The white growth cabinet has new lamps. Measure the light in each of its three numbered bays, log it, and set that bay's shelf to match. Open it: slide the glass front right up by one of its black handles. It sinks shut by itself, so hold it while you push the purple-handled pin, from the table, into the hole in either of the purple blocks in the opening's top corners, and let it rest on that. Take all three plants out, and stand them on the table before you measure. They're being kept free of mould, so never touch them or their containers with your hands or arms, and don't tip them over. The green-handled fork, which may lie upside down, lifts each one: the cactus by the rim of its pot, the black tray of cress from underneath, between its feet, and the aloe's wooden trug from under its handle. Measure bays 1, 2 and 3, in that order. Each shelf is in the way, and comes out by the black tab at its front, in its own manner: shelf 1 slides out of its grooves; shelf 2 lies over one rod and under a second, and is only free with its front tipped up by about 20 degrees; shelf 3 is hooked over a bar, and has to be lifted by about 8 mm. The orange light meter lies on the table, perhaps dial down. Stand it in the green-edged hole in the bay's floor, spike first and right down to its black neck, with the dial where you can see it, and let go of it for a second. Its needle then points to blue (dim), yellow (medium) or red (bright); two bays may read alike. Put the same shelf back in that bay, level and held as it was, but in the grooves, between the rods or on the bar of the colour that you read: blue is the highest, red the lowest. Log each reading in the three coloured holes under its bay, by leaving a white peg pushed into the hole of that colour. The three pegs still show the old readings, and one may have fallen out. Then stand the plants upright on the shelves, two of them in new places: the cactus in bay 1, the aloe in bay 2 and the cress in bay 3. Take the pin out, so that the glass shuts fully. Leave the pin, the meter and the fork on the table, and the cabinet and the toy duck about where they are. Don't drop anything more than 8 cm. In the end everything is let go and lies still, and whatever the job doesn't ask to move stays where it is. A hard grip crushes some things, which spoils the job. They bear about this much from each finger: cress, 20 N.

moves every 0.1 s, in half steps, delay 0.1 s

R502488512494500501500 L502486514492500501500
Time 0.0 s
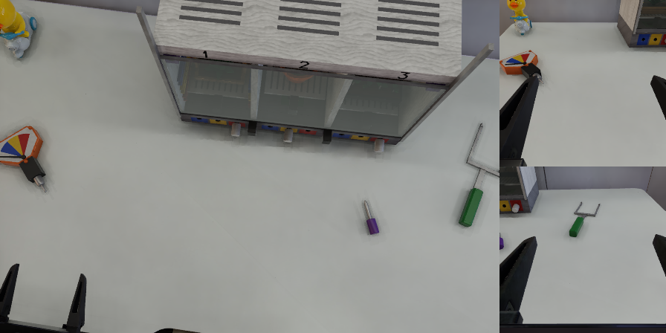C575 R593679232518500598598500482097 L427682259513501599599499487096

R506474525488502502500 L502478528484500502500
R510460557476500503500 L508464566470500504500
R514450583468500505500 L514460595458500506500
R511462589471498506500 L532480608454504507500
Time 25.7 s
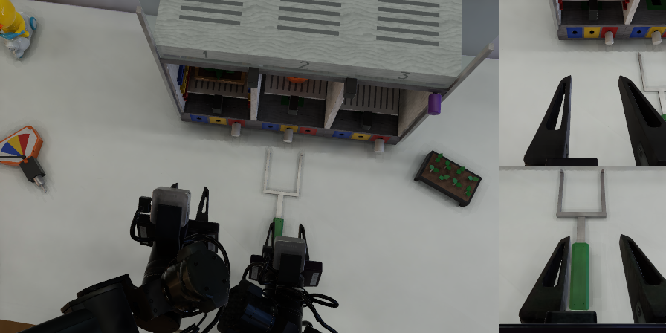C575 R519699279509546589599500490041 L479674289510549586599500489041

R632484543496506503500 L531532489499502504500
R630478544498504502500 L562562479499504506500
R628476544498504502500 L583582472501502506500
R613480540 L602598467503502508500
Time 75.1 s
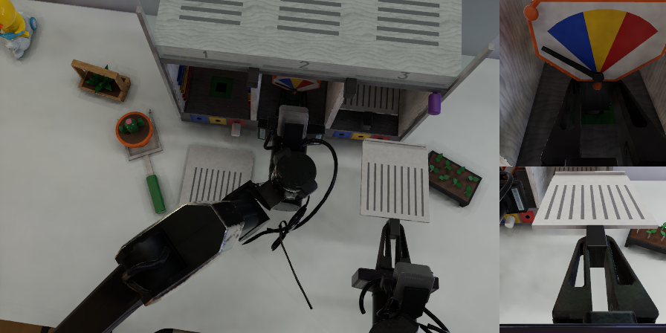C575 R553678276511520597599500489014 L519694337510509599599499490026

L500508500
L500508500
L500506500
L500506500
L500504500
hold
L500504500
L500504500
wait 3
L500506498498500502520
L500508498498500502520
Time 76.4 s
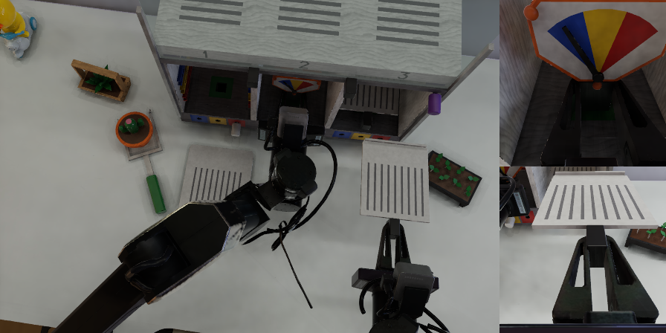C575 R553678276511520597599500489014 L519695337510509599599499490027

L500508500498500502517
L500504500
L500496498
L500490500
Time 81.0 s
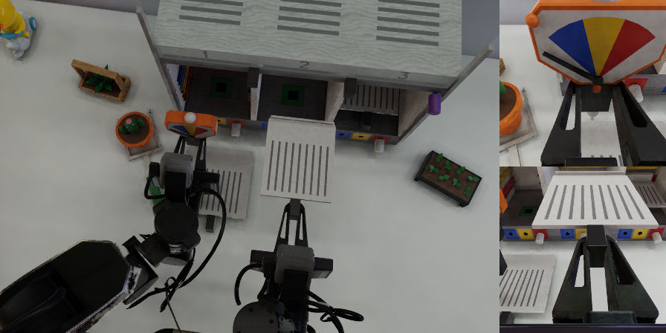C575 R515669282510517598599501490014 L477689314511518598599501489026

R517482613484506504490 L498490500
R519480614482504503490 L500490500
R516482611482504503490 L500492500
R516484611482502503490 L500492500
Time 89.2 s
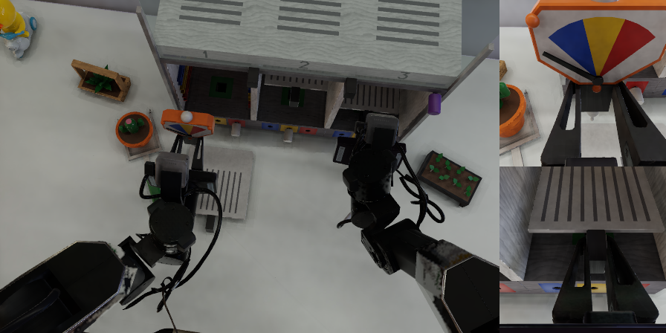C575 R550696326511536593599499489014 L476688314511517598599500489026

R498484498
R500486498
R500486500
R500488500
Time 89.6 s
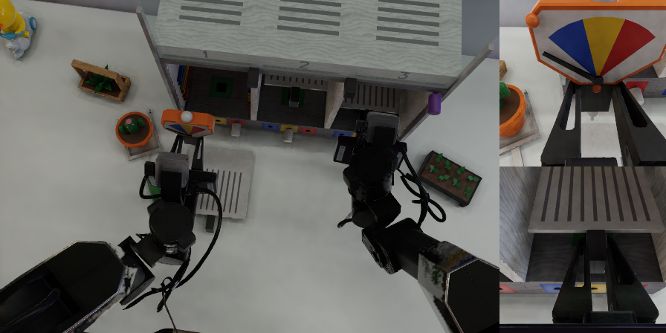C575 R550695326511537592599499489014 L476688314511517598599500489026

R500488498
R500488498
R500492500
R500496500
hold
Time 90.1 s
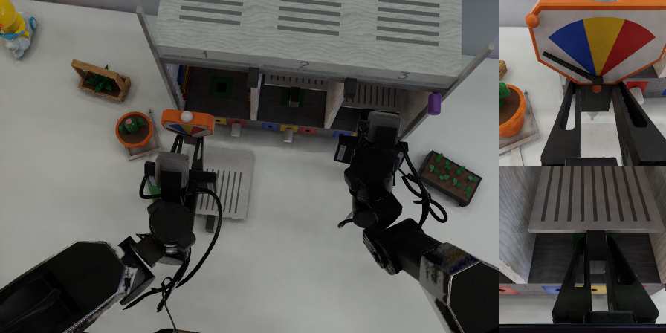C575 R550694325511536593599500489014 L476688314511517598599500489026

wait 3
R497500490500500498490
R495502481498498498490
R491502463
R491502451
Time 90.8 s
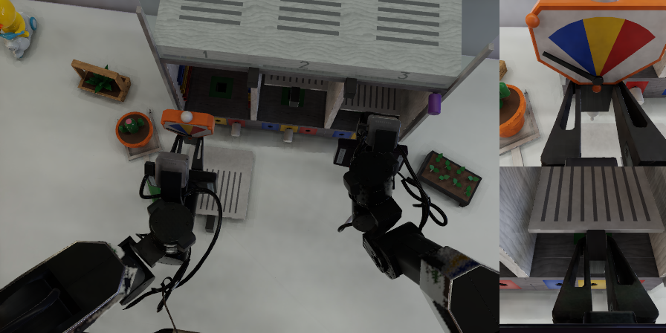C575 R550693323510536593599500489014 L476688314511517598599500489026

R488504421
R485502397498498498490
R481502384
R483500383
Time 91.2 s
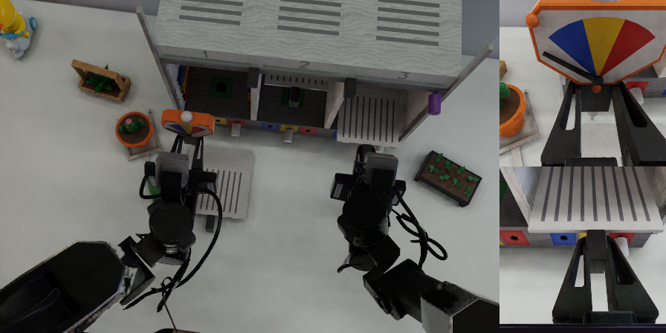C575 R548694307511536593599500489014 L476688314511517598599500489026

R485502385
R485502385
R494502406
R501502427
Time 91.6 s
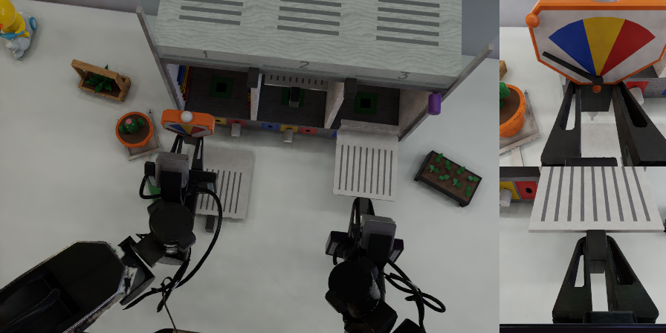C575 R545693286510536593599501489014 L476688314511517598599500489026

R531496439500500498490
R554492440
R602492455500506498490
R635492472502508498490
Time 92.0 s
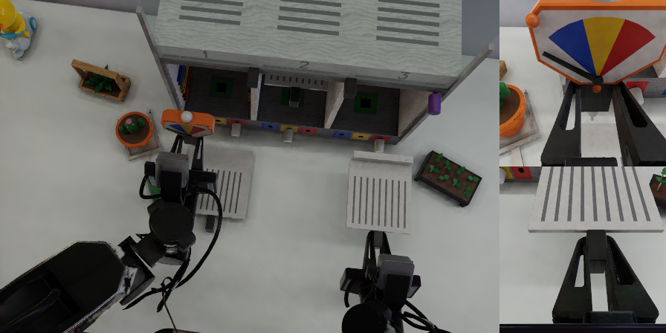C575 R553692274509536593599500490014 L476688314511517598599500489026

R641488508504510497490 L524498498502502500490
R629486536504508499490 L548496497
R601486582504506499490 L588494493502506498490
R584490615502506500490 L614494491504508497490
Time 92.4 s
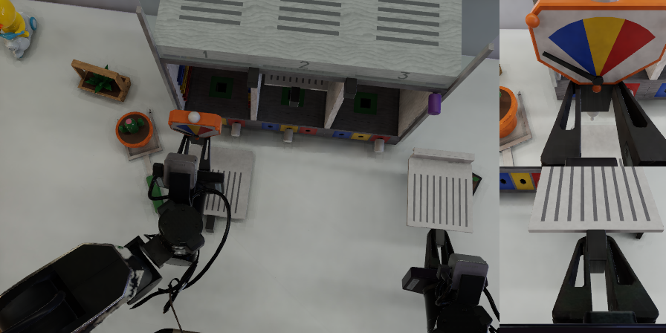C575 R575689277510534593599500489014 L481687314511516598599500489026

R556498619 L634492490504510497490
R540500605500504498490 L642496489504508499490
R519504572 L646496489504508499490
R513504549498500498490 L646498489504508499490
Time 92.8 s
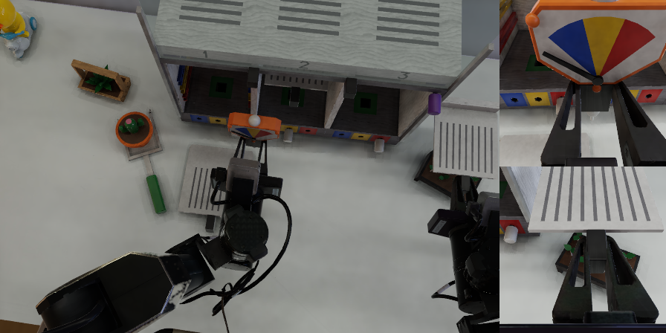C575 R585688297511533594599500488014 L505685312515513598599499485026

R505506521 L644498489504508499490
R503502510 L642498489504506499490
R502506502 L634500492502506500490
R500506502 L628502493502506502490
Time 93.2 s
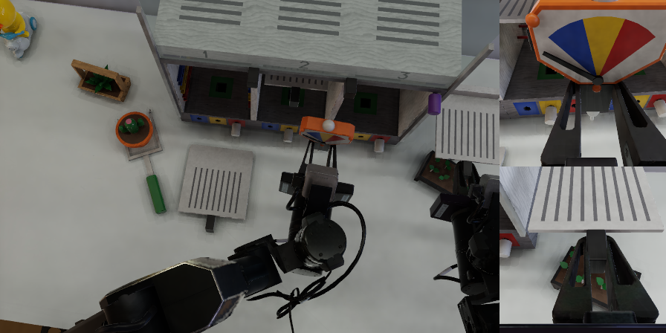C575 R586688302511533594599500488014 L532683311519511598598498481026

R500506502 L592504519
R500504502 L563508541
L531508574
L514506595
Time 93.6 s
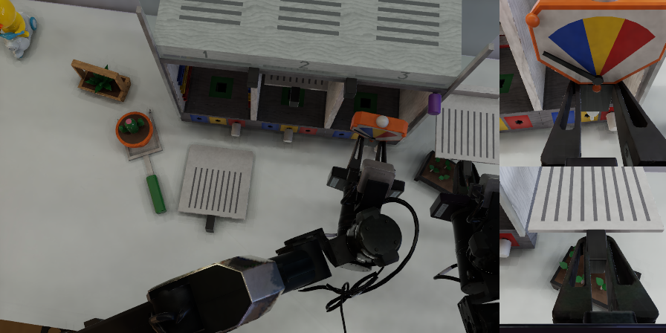C575 R586688302511534593599499488014 L549683314522510597598499478026

L505508590
L503512578
L505520550
L506526529
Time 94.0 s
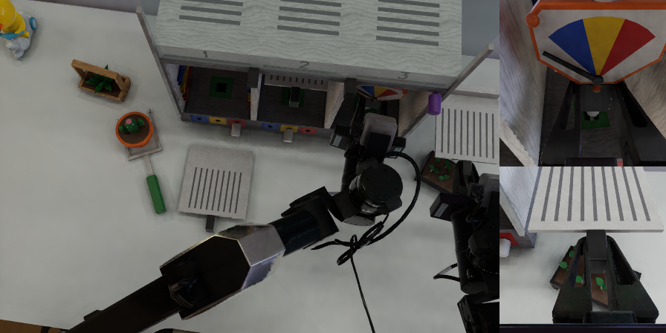C575 R586688302511534593599499488014 L550683330520509598598499480026

L506528511
L503528504499502504490
L502516500
L500506500
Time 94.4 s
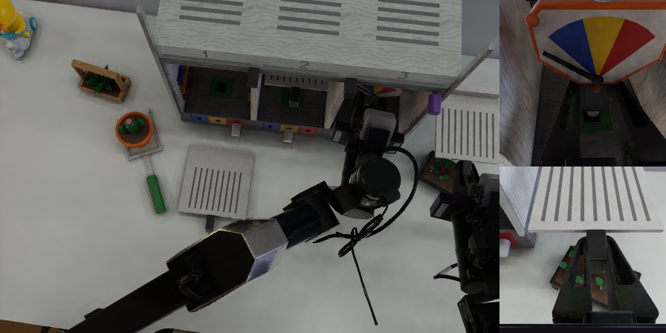C575 R586688302511534593599499488014 L551688332521510597598500479026

hold
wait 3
L500510500
L498520502496500501490
L498528502
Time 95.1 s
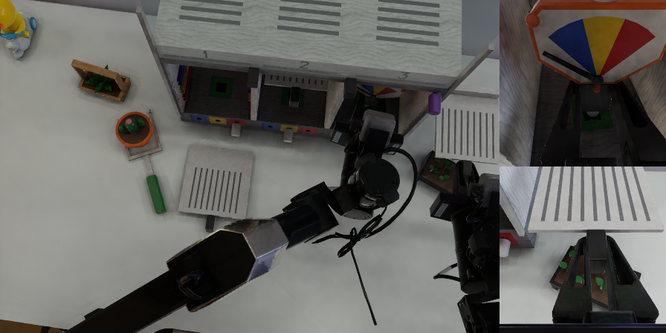C575 R586688302511534593599499488014 L551689332521510597598500479026

L498530502
L500530502
L500532502500500502490
L500530502
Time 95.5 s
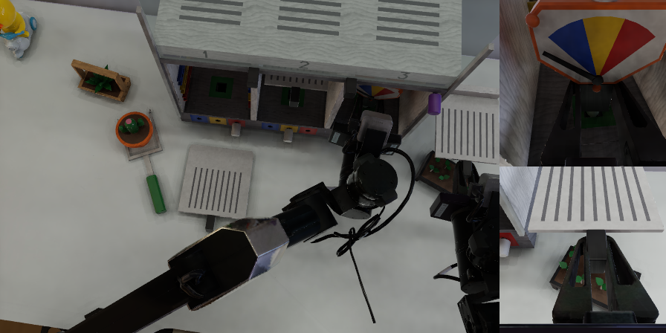C575 R586688302511534593599499488014 L550691333521510597598499479026

L500522500
L502510500
L500508500
L500508498
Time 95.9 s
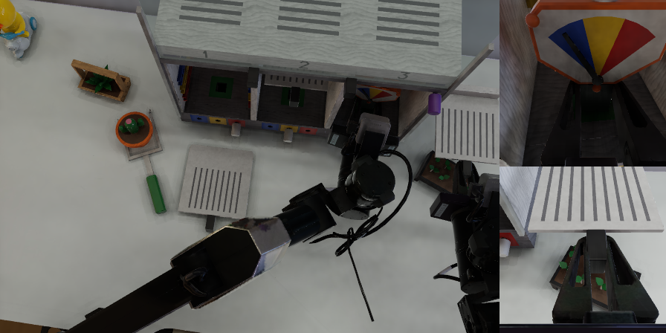C575 R586688302511534593599499488014 L550694333521510597598500479026

L500508498
L500508500
L500506500
hold
L500506500498500500520
L500508500498500502520
L500508500498500502517
hold
L500500502
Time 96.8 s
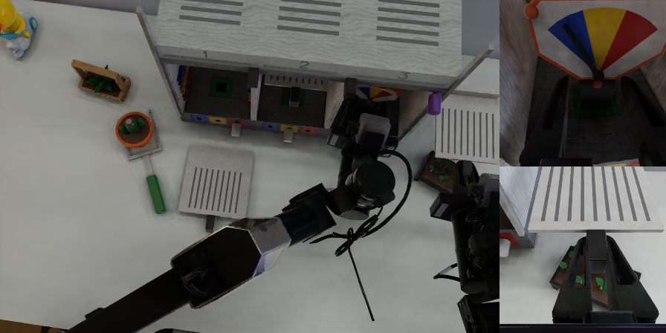C575 R586688302511534593599499488014 L550695333521511597598500479045

L502498502502500498500
L503498504
L501498504
L501498504502500500500
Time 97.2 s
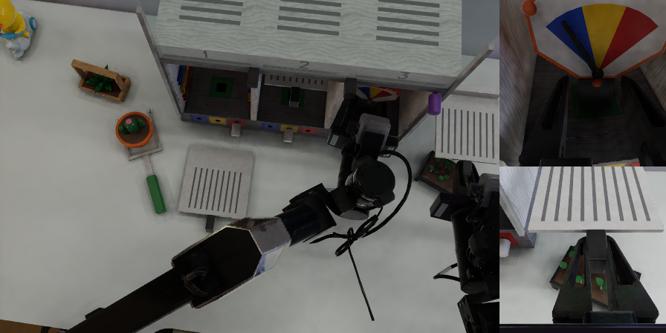C575 R586688302511534593599499488014 L551695333521511597598500479045

L501496504
L501498504
L499498504
L499498504
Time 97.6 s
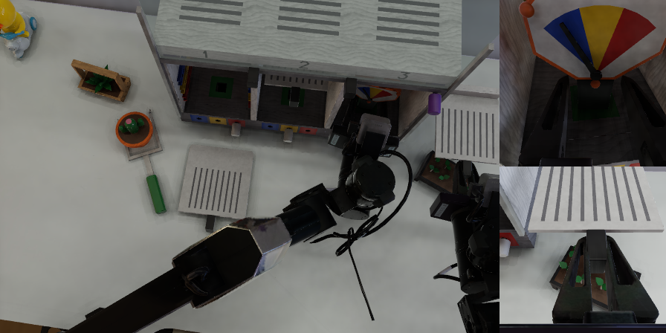C575 R586688302511534593599499488014 L551695333521511597598500479045

hold
hold
hold
hold
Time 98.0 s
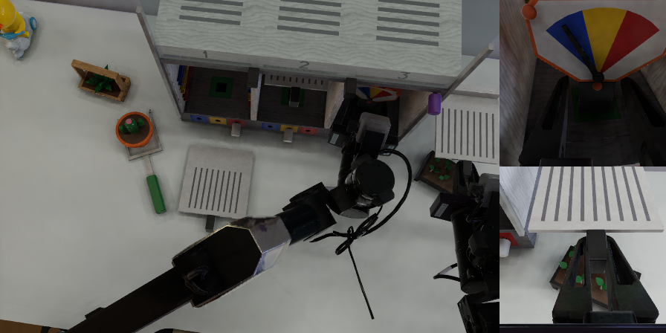C575 R586688302511534593599499488014 L551695334521510597598500479045

L500500500502500500460
L500500500502500500460
L500502498500500500468
L500500498500500500474
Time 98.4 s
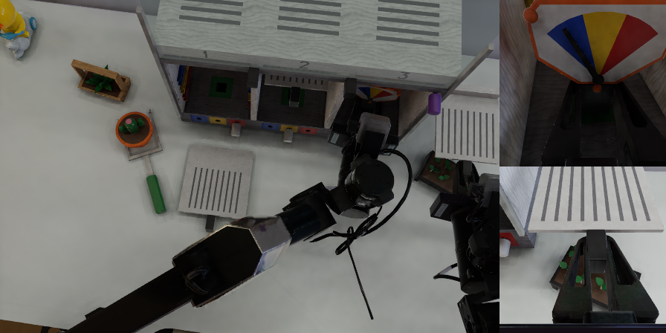C575 R586688302511534593599499488014 L551694334521509597598500479026

L500500500500500500474
L500500498500500500474
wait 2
L502486498
L501470494500500498490
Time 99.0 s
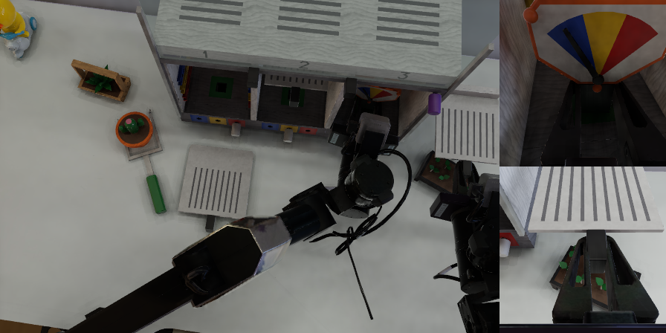C575 R586688302511534593599499488014 L551694334521509597598500479026

L503456492
L504438489
L504420485505500493490
L503402481507500491490
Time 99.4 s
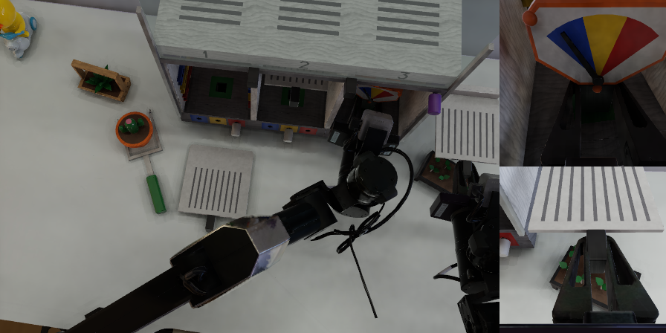C575 R586688302511534593599499488014 L551694334522514597597503478026

L499414450507500491490
L497450422503502493490
L491484398
L486490391
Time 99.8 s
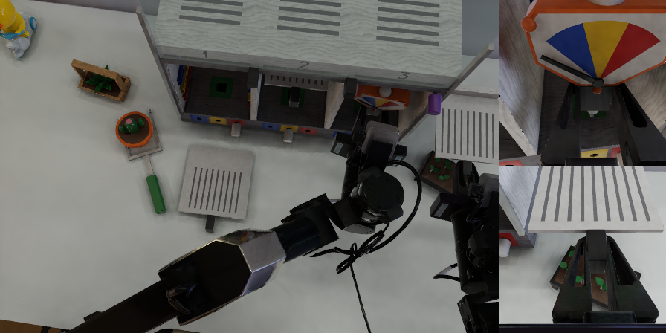C575 R586688302511534593599499488014 L550685324521511597598501479026

L465480410494502499490
L444472433488502498490
L405472459476500503490
L377478474467500507490
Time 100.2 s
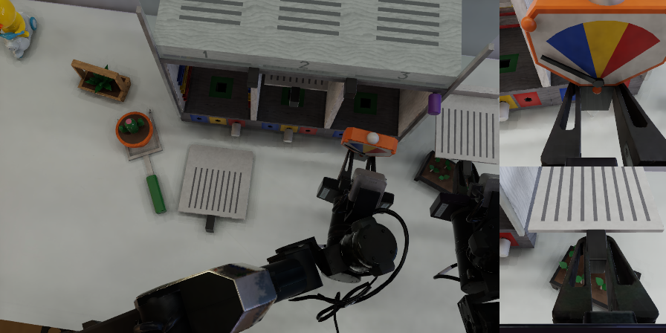C575 R586688302511534593599499488014 L545687308523518596597503476026

R490498475500498502490 L364482471461502510490
R481494452 L360482468459500510490
R465488416502496502490 L363488462457502512490
R456482395504494501490 L365492461459502510490
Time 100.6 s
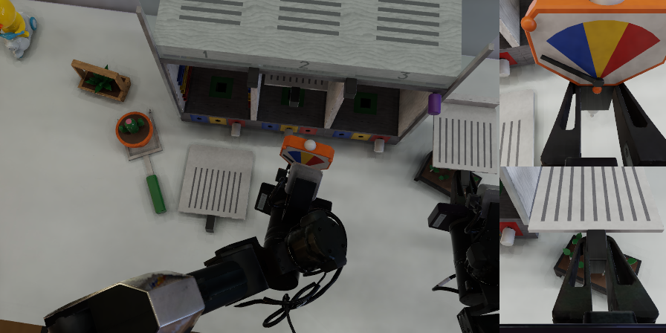C575 R584688296511534593599500489014 L517690300520551584596506473026

R436482384500494500490 L365494461459502510490
R420486382498494500490 L365498461459502512490
R387468422500492502490 L365500463459502510490
R369452459503492504490 L367506461459502510490
